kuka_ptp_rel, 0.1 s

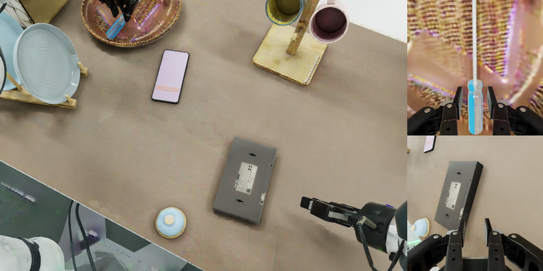R joints 8 -17 10 -156 75 137 -60, 384 -131 84, 13 70 -71, 39 -69 -61, 30. L joints 4 27 5 -97 -5 124 14, 658 502 46, 1 1 -100, -1 -100 -1, 36. Camera 155 -4 760, 36 18 -92, 45 -89 0

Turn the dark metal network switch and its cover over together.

R: GRIP(30.1)
L: PTP_REL {A1 -0.18, A2 -1.11, A3 -0.05, A4 -0.03, A5 0.08, A6 -1.04, A7 -0.29}
